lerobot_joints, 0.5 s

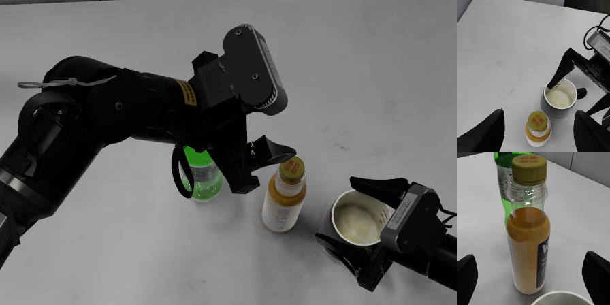R joints 9 80 -16 -62 -49 27, 253 -123 157, 54 77 -36, 82 -58 -1, 80. L joints -37 94 -97 -31 63 46, 293 -25 335, 17 -70 -70, -97 -24 1, 55. Camera 21 29 940, 38 -1 -93, -3 -100 0
{"right_j1.pos": 8.6, "right_j2.pos": 80.4, "right_j3.pos": -15.8, "right_j4.pos": -62.0, "right_j5.pos": -49.2, "right_j6.pos": 27.3, "right_grip.pos": 80, "left_j1.pos": -37.1, "left_j2.pos": 94.2, "left_j3.pos": -96.9, "left_j4.pos": -30.9, "left_j5.pos": 62.5, "left_j6.pos": 46.1, "left_grip.pos": 55}

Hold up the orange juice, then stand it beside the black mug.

{"right_j1.pos": 8.1, "right_j2.pos": 79.8, "right_j3.pos": -15.6, "right_j4.pos": -62.9, "right_j5.pos": -49.2, "right_j6.pos": 28.1, "right_grip.pos": 80, "left_j1.pos": -37.1, "left_j2.pos": 94.2, "left_j3.pos": -96.9, "left_j4.pos": -30.9, "left_j5.pos": 62.5, "left_j6.pos": 46.1, "left_grip.pos": 55}
